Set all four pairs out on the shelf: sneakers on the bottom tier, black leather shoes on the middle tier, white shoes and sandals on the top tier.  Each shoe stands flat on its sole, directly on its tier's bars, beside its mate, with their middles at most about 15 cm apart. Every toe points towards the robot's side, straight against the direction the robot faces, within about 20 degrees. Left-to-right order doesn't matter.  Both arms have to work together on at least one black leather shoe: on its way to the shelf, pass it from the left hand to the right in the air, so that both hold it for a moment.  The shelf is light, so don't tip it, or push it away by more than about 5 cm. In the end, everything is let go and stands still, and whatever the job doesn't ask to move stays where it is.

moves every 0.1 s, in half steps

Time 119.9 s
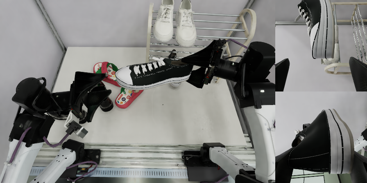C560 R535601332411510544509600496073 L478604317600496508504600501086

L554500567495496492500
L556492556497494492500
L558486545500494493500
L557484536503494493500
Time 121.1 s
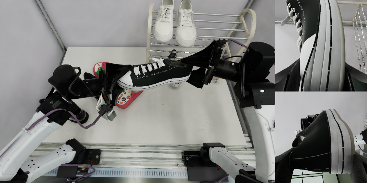C560 R535601332411510544509599497072 L496605329599494510506600499047

L502486499503500498460
L502488499503500498460
L502488499
L502490499
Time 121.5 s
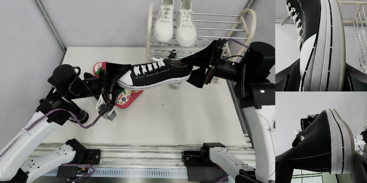C560 R535601332411509544509600498072 L496605329599494511506600499047

L502490499
R500502500498500501516 L503492498
R500502500496500501516 L502494496
R500504500496500501515 L502496496
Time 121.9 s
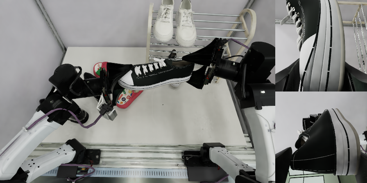C560 R535600331411508544508600497086 L497605329599495510505600498048

R501508504 L496490498503500498460
R501508504 L494490499503498498460
R501510504 L496492498503498498460
R501508504 L497492499
R510508501 L498494501
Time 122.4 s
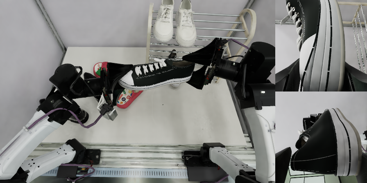C560 R535600331411509544508600496087 L497605329599495510505600498048

R518508495 L499496503
R525510479502500496500 L487494502
R526512464507500496500 L474490498
R514522438512498492500 L457490492
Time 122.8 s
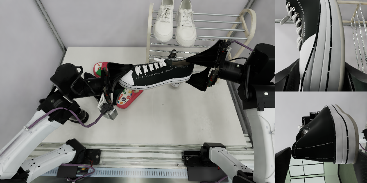C560 R538600329411509545508600497087 L496606330599496511505600497048

R499536419515496490500 L442488488
R493542435509496492500 L450490482
R493568457505498489500 L475514488499500498490
R497584473502500489500 L499542498496496501490
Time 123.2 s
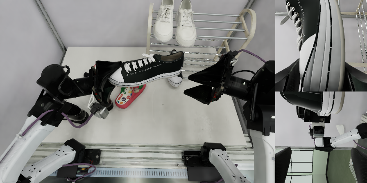C560 R537603316411507544512599508087 L489604330599494516506600500048

R496600483500502488500 L508562512492492503490
R501606497501506487500 L515570523492482503490
R503604512506506487500 L520562530498474501490
R507606529506508487500 L521554532502472499490
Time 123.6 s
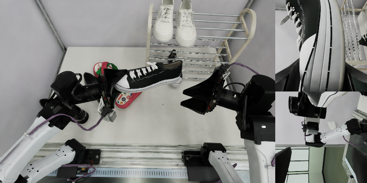C560 R537617313411511544516598507087 L492618332598501522501600491048

R510602541507508488500 L523554535504468499490
R511594543510508489500 L520554542507464500490
R513582542512508490500 L522550541509464499490
R512574540512506490500 L521550539509462499490
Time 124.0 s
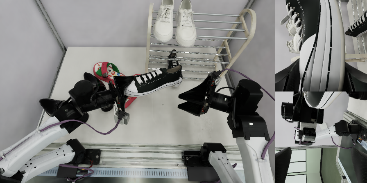C560 R537630317411514544519598506087 L498632336593509535495599488048

R514566539514506488500 L520546537511462498490
R514560536512506490500 L518534534513464494490
R515554533511506491500 L518534531514462493490
R514552532507506493500 L517532530513460491490
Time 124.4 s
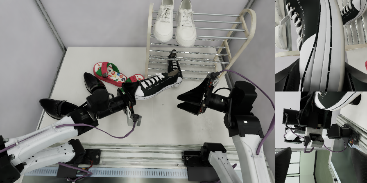C560 R539635319412515545522597510087 L502645339587516546489598486048

R511548528506506494500 L518526527513462491490
R510538522504504495500 L515528523512460490490
R508530519 L511528524511458488490
R507524517 L512530521510458486490
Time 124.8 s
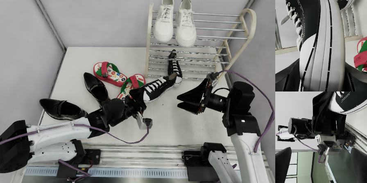C560 R539638321413515546523596512087 L508659341576523560482597486048

R506522513 L509536521509458485490
R506524513 L506538520509456485490
R505524511 L504534517508456483490
R505520511 L500536514510456482490
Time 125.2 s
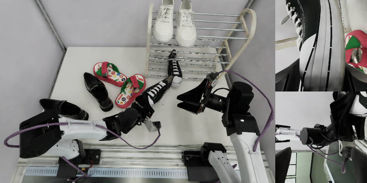C560 R540640322413515547524596513087 L511671342565526571478596485048

R503512508 L500536514510454482490
R502506506 L498524516511456481490
R502502503 L499518517511458481490
L502502518512462475490
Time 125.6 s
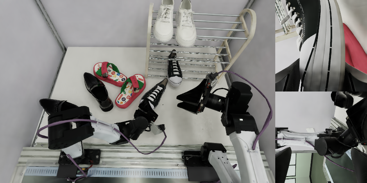C560 R540641323413516547525596512087 L512685342551528581474595484048

L505492518514464474490
L502486513511472476490
L502484513510474475490
L501482516508476476490
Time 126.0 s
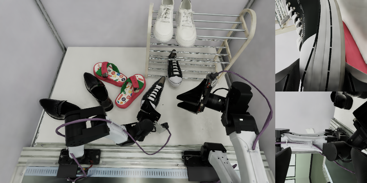C560 R540641323414516548525596512087 L513689344541523588479597485048

L505486518508478476490
L504490517507480478490
L499486510507484481490
L499478513506486480490
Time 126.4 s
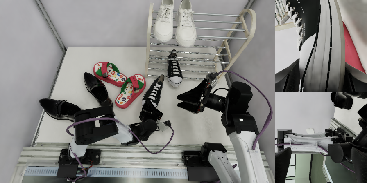C560 R540641323414516548525596512087 L515691346536519591482597486048

L500472514505488478490
L504470517506490477490
L502474518505490478490
L498478516505492482490
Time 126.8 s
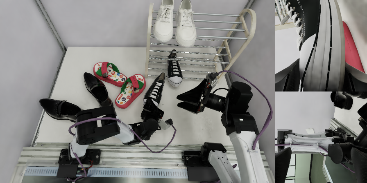C560 R540641323414516548525596512087 L516690347535517592487598487048

L496480512503492486490
L493480512503492486490
L493480512503492486490
L492482510504492488490
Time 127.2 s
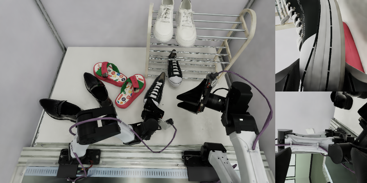C560 R540641323414516548525596512087 L517689347535516592488599488048

L492482510502492489490
L492484510502494489490
L496488508502496492490
L498492504501498494490
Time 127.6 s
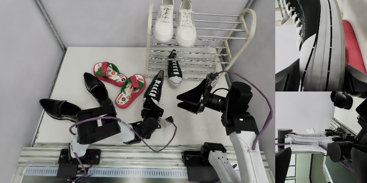C560 R540641323414516548525596512087 L516688348533513593492599489048

L500494500
hold
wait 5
L505496504499500496490
L507494510499500491490
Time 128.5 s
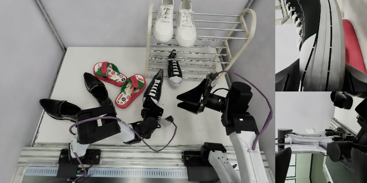C560 R540641323414516548525596512087 L516687349533513594494599489048

L512492526498498489490
L515492541498496489490
L518496560498496494490
L521508572497496499490
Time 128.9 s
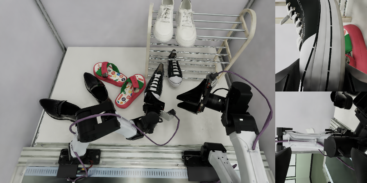C560 R540641323414516548525596512087 L517682355530509595504599490048

L524524580497498507490
L527532585495500511490
L525532567494502513490
L528526568494504513490
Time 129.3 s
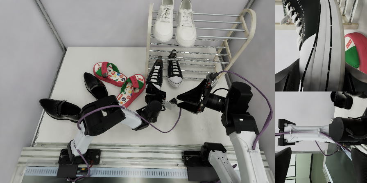C560 R540641323414516548525596512087 L519683368524509597506599490048

L532524570496502512490
L536524577496502512490
L533528586496500512490
L527532588494500513490
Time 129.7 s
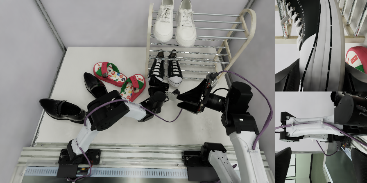C560 R540641323414516548525596512087 L523683379522508597507599490048

L525532582494500513490
L527534581494502513490
L527534581494502513490
L522546567494504513490
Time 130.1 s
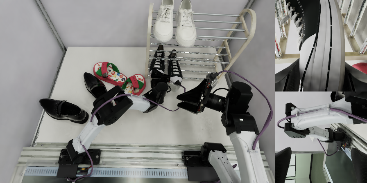C560 R540641323414516548525596512087 L526684394518509598507599490048

L516558554494506513490
L510568529494508513490
L510570515496508512490
L512554507495508511535
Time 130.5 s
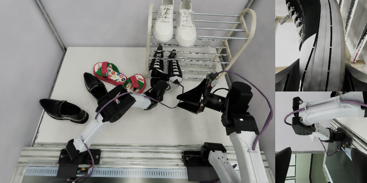C560 R540641323414516548525596512087 L526693399517512598503599487049

L515532505494508509535
L513516506491508508532
L513522506486508512500
L508538502480508518500
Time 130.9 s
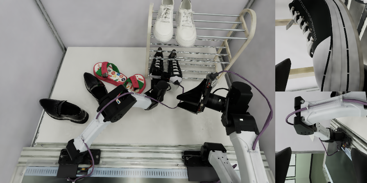C560 R540641323414516548525596512087 L528694399518514597501599485082

L506544501477508520500
L502542499478508517500
L499540498478506517500
L496532486483506514500
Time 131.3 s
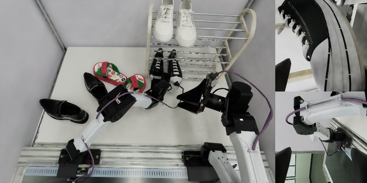C560 R540641323414516548525596512087 L528698399518521596496598479082

L495524474485504510500
L494518454488504508500
L487514437488504508500
L484504417491504508500
